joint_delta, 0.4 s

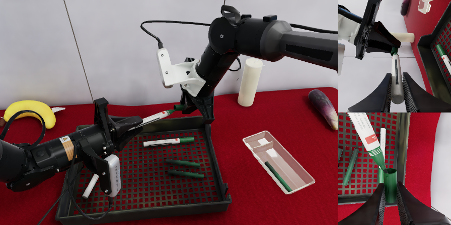R joints 24 122 -100 8 54 -77, 438 -58 157, 24 30 -92, 95 12 29, 13. L joints -14 113 -41 49 -63 68, 374 57 173, 53 -83 -16, -17 8 -98, 13. Camera -16 6 570, 73 -4 -69, -8 -100 -3

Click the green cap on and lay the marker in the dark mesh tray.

R515492527502482511487 L500500500500500500487
